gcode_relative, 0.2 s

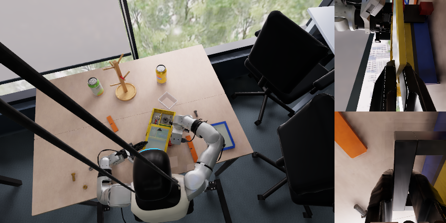R 314 -126 34, 13 -5 -99, 32 95 0, 16. L 251 52 68, 36 -93 -1, -2 1 -100, 4. Camera -87 -39 1041, 46 -3 -89, -11 -99 -2

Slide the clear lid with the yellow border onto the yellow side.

T1 G91 G1 X-0.9 Y0.7 Z0.0 A0.2 B0.2 C0.1 S0.0
T2 G91 G1 X14.5 Y-5.2 Z-0.7 A0.0 B0.0 C0.0 S0.0
